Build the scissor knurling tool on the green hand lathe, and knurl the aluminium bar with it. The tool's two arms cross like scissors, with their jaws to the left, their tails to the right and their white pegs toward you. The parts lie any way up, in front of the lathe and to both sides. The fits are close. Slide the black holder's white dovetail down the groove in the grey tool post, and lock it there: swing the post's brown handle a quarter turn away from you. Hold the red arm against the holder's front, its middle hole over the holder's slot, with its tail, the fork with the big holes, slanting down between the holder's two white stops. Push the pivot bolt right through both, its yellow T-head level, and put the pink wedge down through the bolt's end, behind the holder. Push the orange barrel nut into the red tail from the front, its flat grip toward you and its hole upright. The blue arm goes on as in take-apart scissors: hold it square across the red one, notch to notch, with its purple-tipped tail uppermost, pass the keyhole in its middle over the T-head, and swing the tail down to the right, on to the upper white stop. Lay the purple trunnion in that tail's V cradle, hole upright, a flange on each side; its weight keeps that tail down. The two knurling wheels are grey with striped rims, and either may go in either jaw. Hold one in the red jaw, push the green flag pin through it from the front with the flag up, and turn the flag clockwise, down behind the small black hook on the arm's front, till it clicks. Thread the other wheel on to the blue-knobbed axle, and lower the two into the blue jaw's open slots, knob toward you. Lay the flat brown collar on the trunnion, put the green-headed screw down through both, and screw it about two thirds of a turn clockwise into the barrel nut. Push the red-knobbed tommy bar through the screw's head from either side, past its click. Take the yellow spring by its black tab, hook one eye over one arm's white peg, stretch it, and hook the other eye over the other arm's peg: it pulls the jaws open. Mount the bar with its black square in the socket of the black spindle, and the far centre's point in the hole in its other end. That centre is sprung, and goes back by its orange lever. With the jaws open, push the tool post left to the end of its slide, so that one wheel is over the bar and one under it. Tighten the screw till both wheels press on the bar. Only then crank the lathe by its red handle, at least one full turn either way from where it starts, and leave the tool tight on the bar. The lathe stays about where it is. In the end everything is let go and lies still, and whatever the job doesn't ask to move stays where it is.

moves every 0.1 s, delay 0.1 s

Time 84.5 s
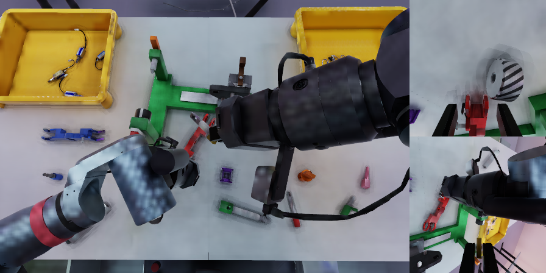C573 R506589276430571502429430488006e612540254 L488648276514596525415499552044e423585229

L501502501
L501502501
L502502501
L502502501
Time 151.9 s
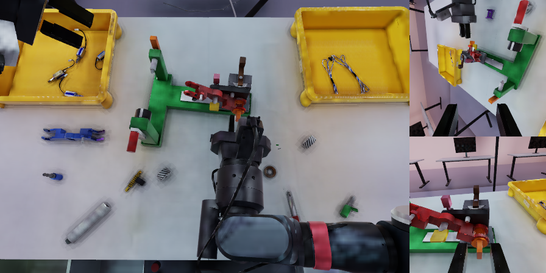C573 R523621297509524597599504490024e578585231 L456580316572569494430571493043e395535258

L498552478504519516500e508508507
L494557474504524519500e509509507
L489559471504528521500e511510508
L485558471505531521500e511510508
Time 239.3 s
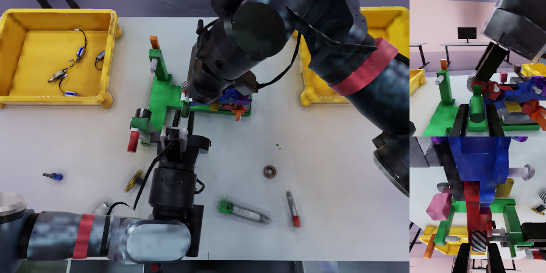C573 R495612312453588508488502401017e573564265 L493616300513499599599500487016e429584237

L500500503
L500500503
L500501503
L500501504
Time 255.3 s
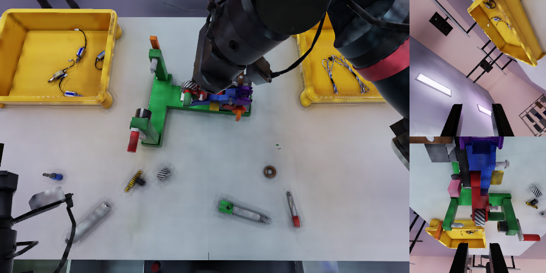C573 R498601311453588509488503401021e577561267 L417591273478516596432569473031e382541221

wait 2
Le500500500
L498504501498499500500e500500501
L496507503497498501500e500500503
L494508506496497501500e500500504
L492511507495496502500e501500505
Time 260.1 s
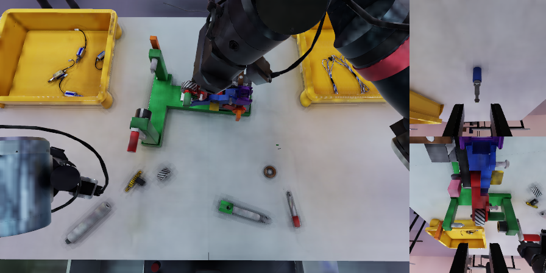C573 R498601311453588509488503401021e577561267 L411635266453587514474501403024e389545242

L494506501
L495506501
L496506500
L497506499
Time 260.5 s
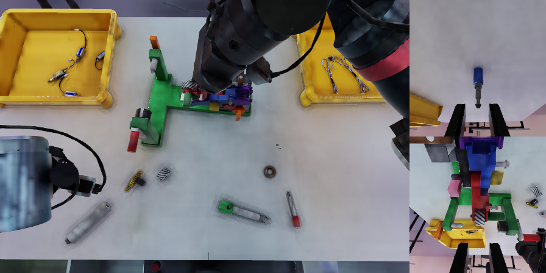C573 R498601311453588509488503401021e577561267 L409637267452587514474501403024e389545242

L498505499
L498505499
L497505500
L497504499
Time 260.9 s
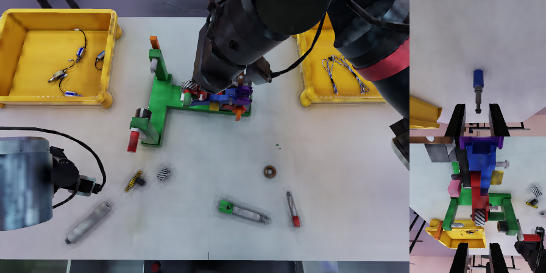C573 R498601311453588509488503401021e577561267 L408639267452587514474501403024e389546242

L498503499
L498504499
L499504499
L499503499
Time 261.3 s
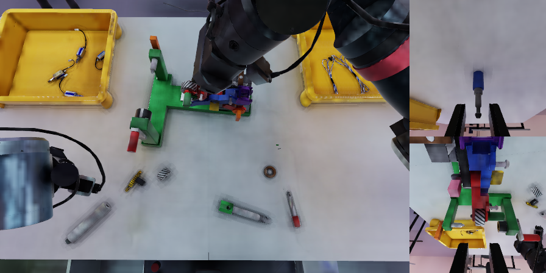C573 R498601311453588509488503401021e577561267 L407640267452587514474501403024e389546242

L499503499
L498503499
L498503499
L498503499
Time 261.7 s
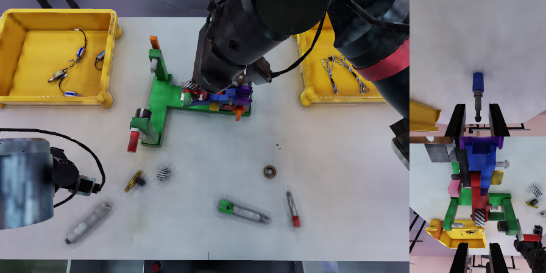C573 R498601311453588509488503401021e577561267 L407641268452587514474501403024e389546242

L499503499
L499503499
L499503500
L498503499
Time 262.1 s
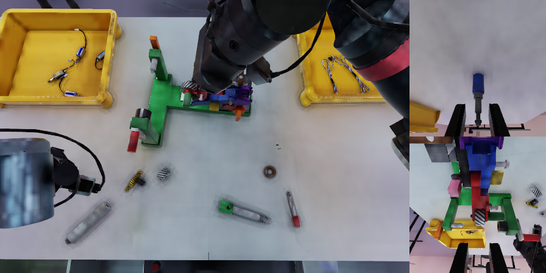C573 R498601311453588509488503401021e577561267 L406642268452587514474501403024e389547241

L499502499
L499502499
hold
hold
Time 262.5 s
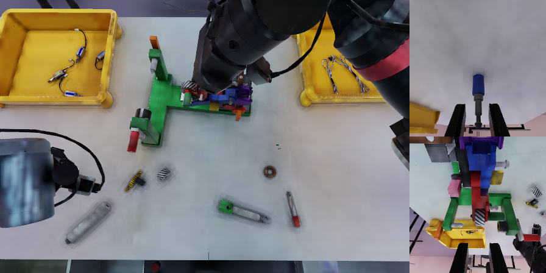C573 R498601311453588509488503401021e577561267 L406643268452587514474501403024e389547241

hold
L500500499499500500476
L500500499499500500476
L500500500500500500490
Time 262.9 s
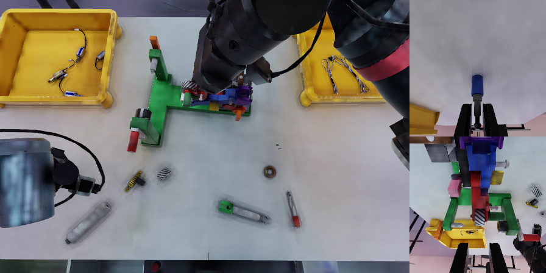C573 R498601311453588509488503401021e577561267 L406643267452587513474500403008e389547241

L500500500500500500493
L500500500500500500493
L500500500500500500493
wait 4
R501503502503499500500e502502498
R507509506511496500500e511507490
R513515508521492500500e522514479
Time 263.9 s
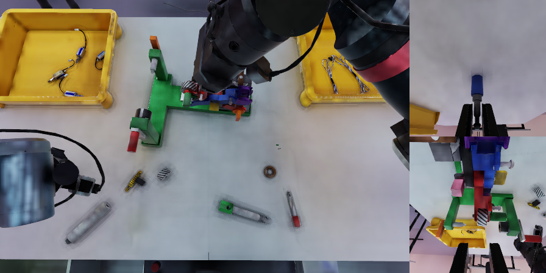C573 R499601312452587512490509401021e579562265 L406643268452587513474500403007e389547241

R517515505529489500500e530518468
R517510497533485499500e535518460
R514501487535482498500e535515456
R509492477534482498500e533510455
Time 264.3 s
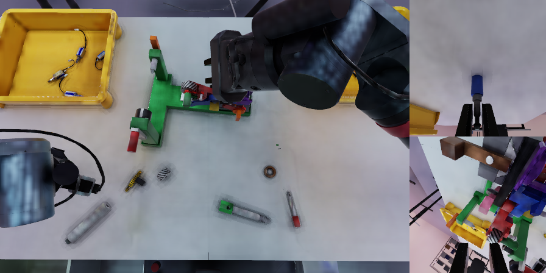C573 R505604315448575541509553415021e590567253 L406643268452587513474500403007e389547241

R504486471530483498500e529505458
R500485472524486499500e522501466
R499490480514492500500e513500479
R500497490504497499500e505500491
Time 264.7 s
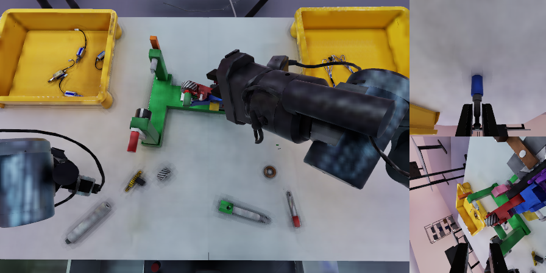C573 R506598305438555555526581448021e601570238 L406643268452587513474500403007e389547241

R500500497
hold
hold
hold
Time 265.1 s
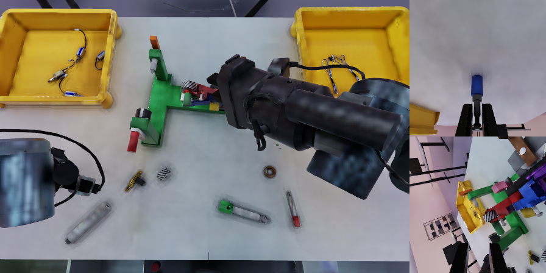C573 R506597304438555556528582450021e602569236 L406643268452587513474500403007e389547241

R502499502502500500500e502499498
R510496508507499498500e506497495
R521492515515499495500e512493490
R530489520522499492500e517489486
R535486519527496488500e520486483
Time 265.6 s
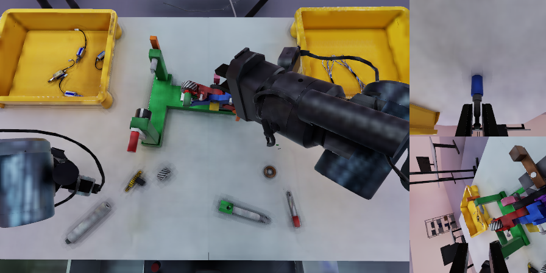C573 R511594308439548563532588465021e606567234 L406643268452587513474500403007e389547241

R538482515530493483500e522482481
R537481508533490479500e524478480
R532481498535486476500e524474479
R525487487534482472500e522471480
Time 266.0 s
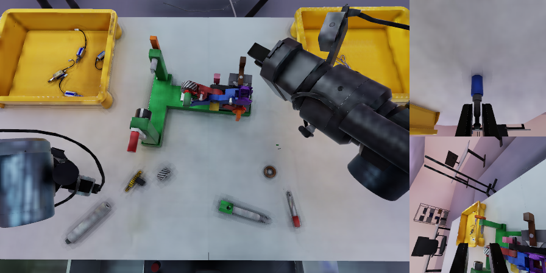C573 R525585313439529574557581515021e615559226 L406643268452587513474500403007e389547241

R518494476533478470500e520468482
R513501467530474469500e518466484
R510511459526472468500e515466487
R509518455523471470500e512468490
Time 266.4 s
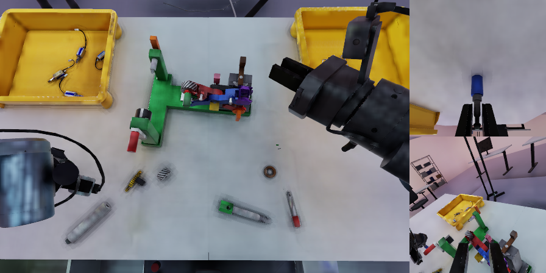C573 R532583299424526559565523573021e623545219 L406643268452587513474500403007e389547241

R510523453518471473500e509470493
R512524456513474477500e507473496
R513523462510477481500e505478498
R511518471506483486500e503484499
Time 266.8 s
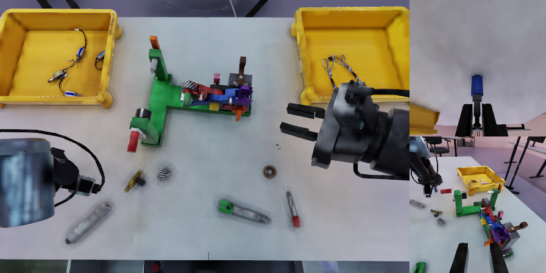C573 R535591283417541537535488593021e626535216 L406643268452587513474500403007e389547241

R508511483503491491500e502491499
R503504493501496497500e501496500
R500501498
hold
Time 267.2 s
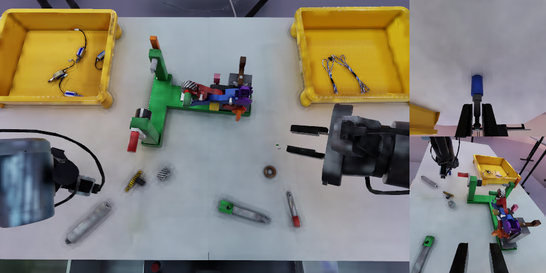C573 R538595276417548529522481596021e627531216 L406643268452587513474500403007e389547241

hold
hold
L503494505501498499493e499496502
L512479519503496494493e497486505
L525457537507495488493e494471509
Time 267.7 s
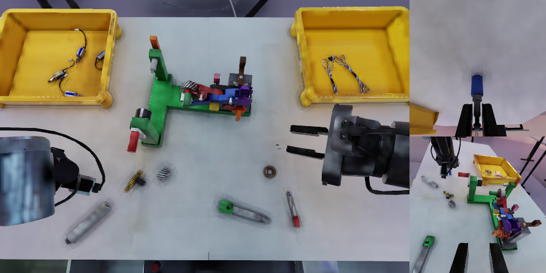C573 R538595276417549528522481596021e627531216 L407641269454588512477501403007e389545242

L534438547511495485493e492460509
L540425545512497484493e493454507
L542420536512500484493e494453502
L538425524511502486493e495456497
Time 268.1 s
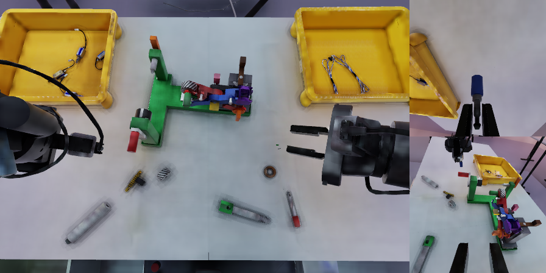C573 R538595276417549528522481596021e627531216 L424611286476594523486520403007e386529245

L529440512508503490493e497465495
L517462505505503495493e498478496
L506484502502502499493e499491498
L501496500
